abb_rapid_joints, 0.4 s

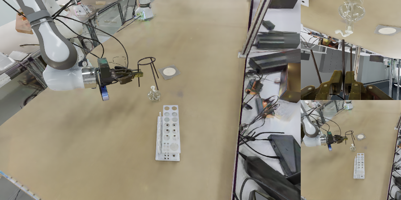R joints -57 6 21 -143 88 109 25, 522 -84 214, 69 68 -27, -72 68 -15, 5. Camera 841 -532 641, -35 56 -75, 90 41 -12
MoveAbsJ [-57.3,5.5,20.6,-142.9,87.9,109.4,24.8], vmax, fine, tool0;
g_MoveTo 4.9;

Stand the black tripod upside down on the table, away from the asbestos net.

MoveAbsJ [-58.7,7.9,19.0,-138.9,84.2,108.3,9.6], vmax, fine, tool0;
g_MoveTo 0.0;
